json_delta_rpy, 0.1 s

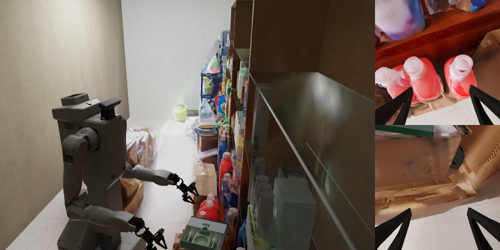R 590 -273 264, 78 -5 -62, 4 -99 13, 89. L 601 267 281, 79 3 -61, -4 -99 -11, 89. Base. Head 0 24. Camera 1190 -1420 1518, -34 88 -34, 93 36 0

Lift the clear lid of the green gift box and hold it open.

{"base": {"forward": 4.4, "left": -2.5, "turn_left": -0.5}}
